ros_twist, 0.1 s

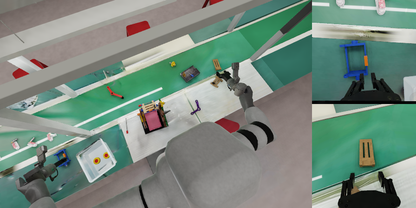R 398 -633 35, 80 -26 -54, -31 -95 -1, 57. L 316 664 65, 26 3 -97, 12 -99 0, 18. Camera 129 95 1014, 26 -13 -96, -45 -89 0

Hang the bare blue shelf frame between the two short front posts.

right_twist: {linear: {x: 0.004, y: 0.001, z: 0.000}, angular: {x: 0.00, y: 0.00, z: 0.00}}
right_gripper: {position: 0.057}
left_twist: {linear: {x: 0.000, y: 0.000, z: 0.000}, angular: {x: 0.00, y: 0.00, z: 0.00}}
left_gripper: {position: 0.017}
